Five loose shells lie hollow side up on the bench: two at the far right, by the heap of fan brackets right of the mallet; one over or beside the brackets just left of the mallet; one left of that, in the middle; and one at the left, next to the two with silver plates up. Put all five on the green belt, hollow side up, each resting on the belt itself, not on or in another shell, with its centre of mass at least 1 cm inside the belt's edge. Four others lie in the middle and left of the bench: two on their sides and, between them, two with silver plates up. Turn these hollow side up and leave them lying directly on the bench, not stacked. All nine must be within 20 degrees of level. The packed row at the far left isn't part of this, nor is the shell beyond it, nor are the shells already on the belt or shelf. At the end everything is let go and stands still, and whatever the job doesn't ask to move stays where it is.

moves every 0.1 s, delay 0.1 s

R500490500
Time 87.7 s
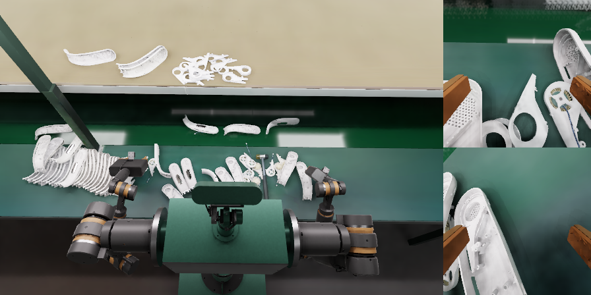C559 R612787381502583556580532449072e600792302 L400781401503561579600498498072e391793292

R498481500
R492483500500490495500
R487490498499480490500
R486497496499477488495
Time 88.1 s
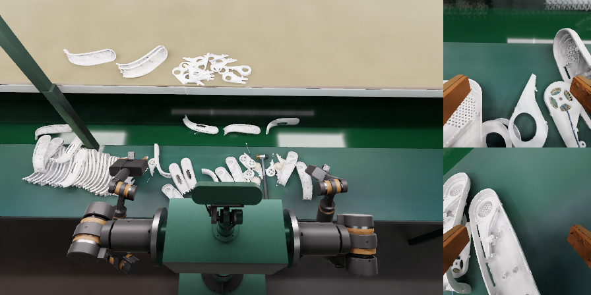C559 R610781380501584555586527457072e603791308 L400781401503561579600498498072e391793292

R485501497499477487495
R485505496498478488500
R486505496498479489500e537496497
R489504496499483491500e541494499
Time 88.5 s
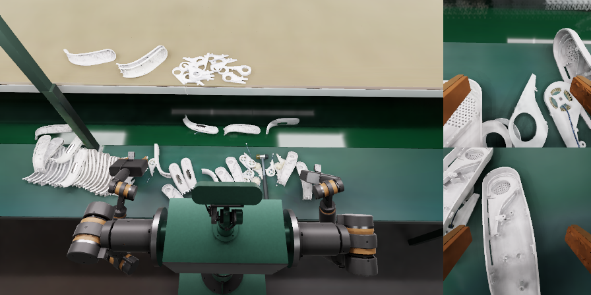C559 R603782379497585553599508492068e612790308 L400781401503561579600498498072e391793292

R494503497499487492500
R495502498499493496500
R498501500e508498500
Re506499500
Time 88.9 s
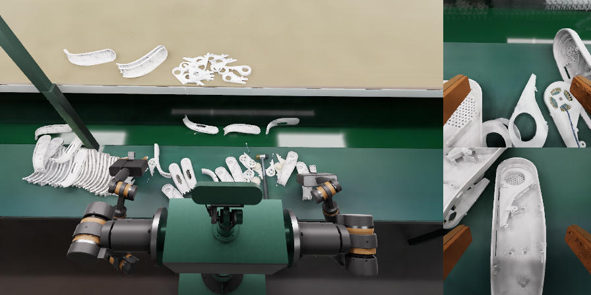C559 R601782378498586551600501503068e620789308 L400781401503561579600498498072e391793292

hold
hold
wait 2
R499505500
R499510500
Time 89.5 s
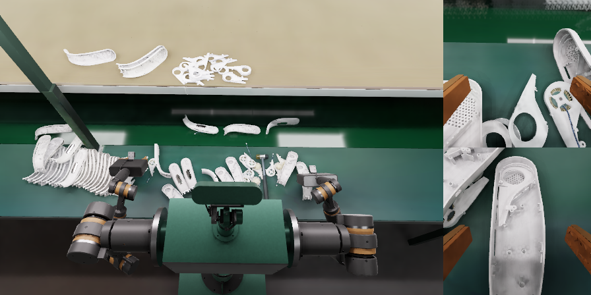C559 R601783378498586552600501503068e622788308 L400781401503561579600498498072e391793292

R500513499e520498486
R501514499e524496487
R502514499499499498500
R500513499
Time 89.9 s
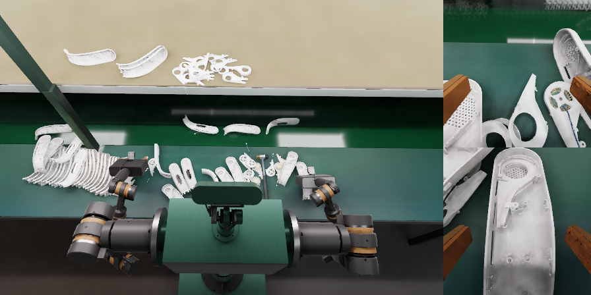C559 R601788378498586551600501504068e628788302 L400781401503561579600498498072e391793292

R500508499499500500495
R501503499499500500495e512496501
R500500500500500500491e512496503
R501500501500500500491
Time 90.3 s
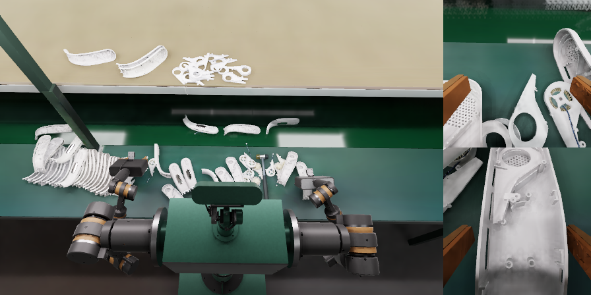C559 R601790378498586550600500504062e631787300 L400781401503561579600498498072e391793292

R500500500500500500491
R500500500500500500491
R500500500500500500491
R500500500500500500491
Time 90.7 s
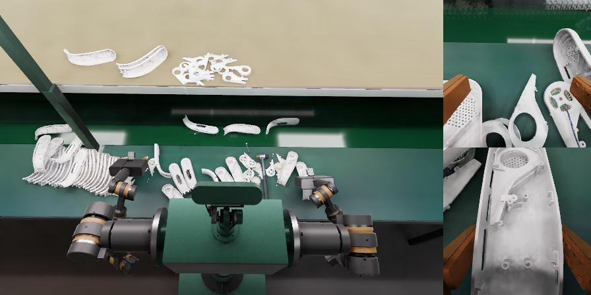C559 R601790378498586551600500504050e632787300 L400781401503561579600498498072e391793292

R500500500500500500491
R500500500500500500495
R500488500500500500495
R500476500500500500495
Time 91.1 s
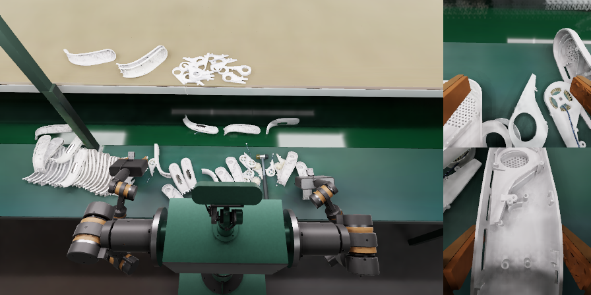C559 R601790378498586550600500504049e632787302 L400781401503561579600498498072e391793292

R513474515501502500505
R526477529501504500500
R537485537500507500500
R541493540500507500500
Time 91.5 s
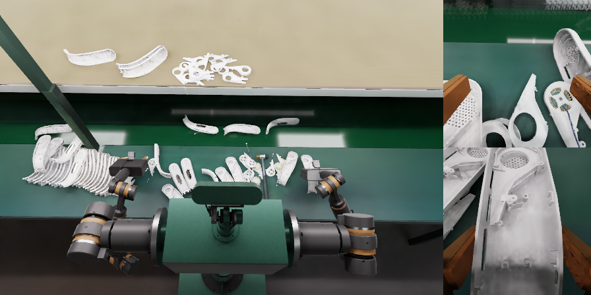C559 R610780387500586550600500499049e634783315 L400781401503561579600498498072e391793292

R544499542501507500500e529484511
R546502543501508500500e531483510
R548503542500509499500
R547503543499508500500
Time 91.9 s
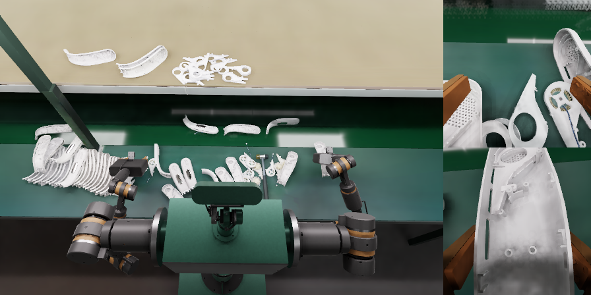C559 R629781405506586551599500487046e643777321 L400781401503561579600498498072e391793292

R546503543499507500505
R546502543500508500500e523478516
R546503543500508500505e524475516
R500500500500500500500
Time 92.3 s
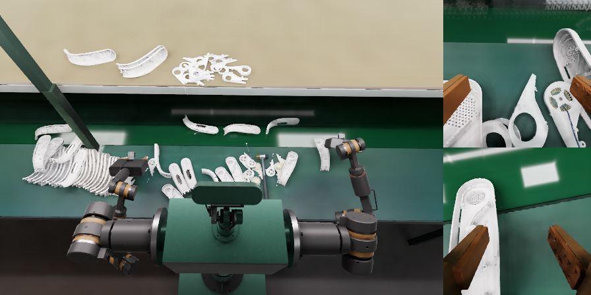C559 R649782424511586549597501477041e649770327 L400781401503561579600498498072e391793292

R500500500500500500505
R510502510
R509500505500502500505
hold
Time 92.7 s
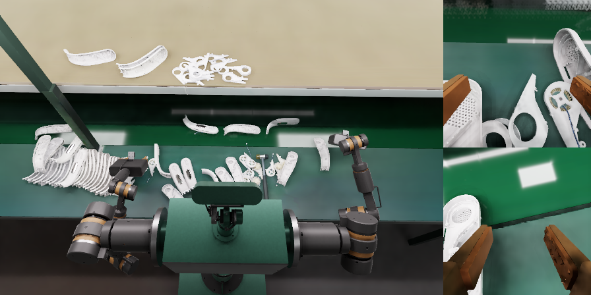C559 R649782424511586550597501477036e651768328 L400781401503561579600498498072e391793292

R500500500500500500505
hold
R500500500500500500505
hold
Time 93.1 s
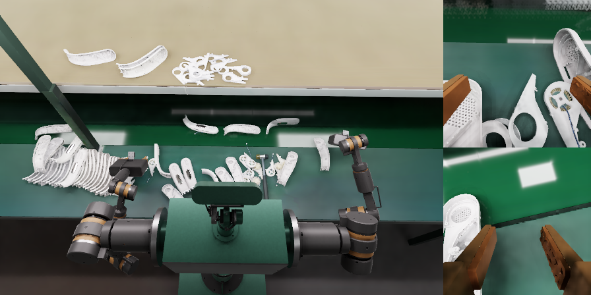C559 R649782424511586550597501477031e651768328 L400781401503561579600498498072e391793292

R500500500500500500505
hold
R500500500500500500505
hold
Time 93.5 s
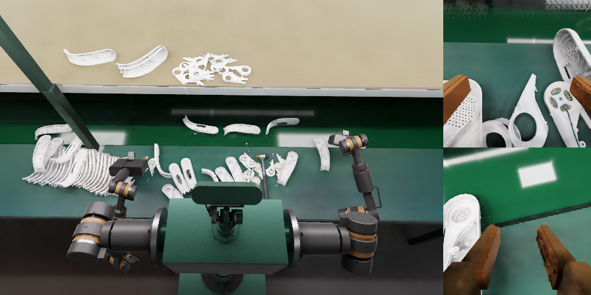C559 R649782424511586550597501477024e651768328 L400781401503561579600498498072e391793292

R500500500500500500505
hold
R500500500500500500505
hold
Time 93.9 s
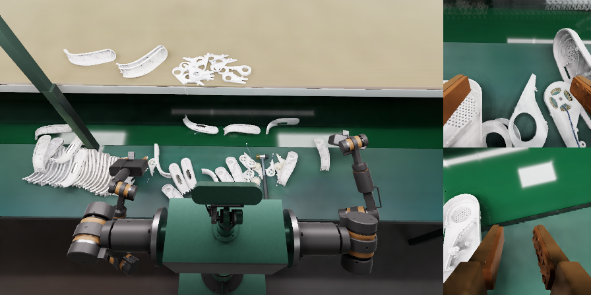C559 R649782424511586550597501477020e651768328 L400781401503561579600498498072e391793292

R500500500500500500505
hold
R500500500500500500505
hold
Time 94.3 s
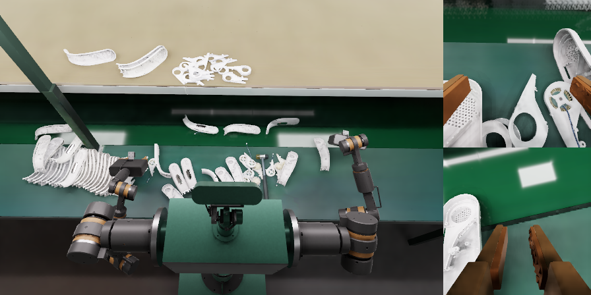C559 R649782424511586550597501477014e651768328 L400781401503561579600498498072e391793292

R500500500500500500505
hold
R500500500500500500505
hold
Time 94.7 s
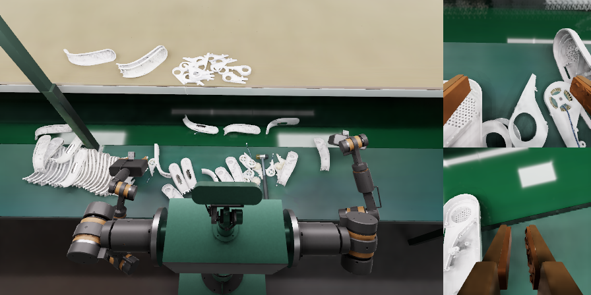C559 R649782424511586550597501477008e651768328 L400781401503561579600498498072e391793292

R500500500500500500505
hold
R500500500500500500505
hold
